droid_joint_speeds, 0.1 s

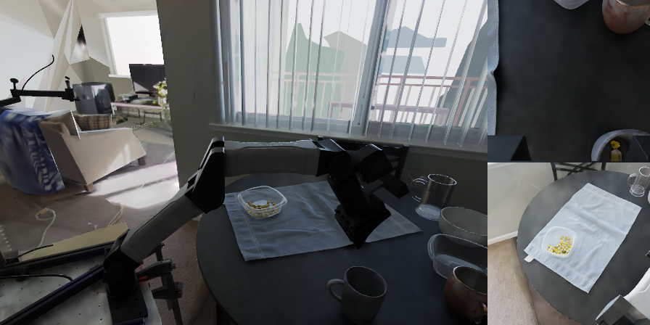R joints -28 140 139 -56 -3 -4, 499 -265 164, 51 -22 -83, -40 -92 0, 25. Camera 7 -527 587, 50 77 -40, 84 -54 0

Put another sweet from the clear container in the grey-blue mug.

[0.21, 0.00, -0.12, -0.04, -0.15, -0.19, 0.67]
